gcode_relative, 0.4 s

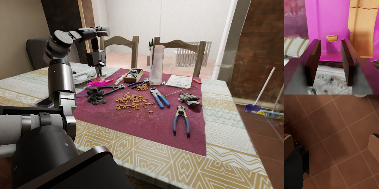R 333 -530 157, 29 4 -96, 1 -100 -4, 74. L 479 980 50, -1 0 -100, -90 -44 1, 21. Base. Head 50 28. Camera 105 38 387, 57 68 -46, 77 -64 0

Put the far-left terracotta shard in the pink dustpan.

T2 G91 G1 X0.9 Y0.0 Z17.6 A0.0 B0.0 C0.0 S30.1
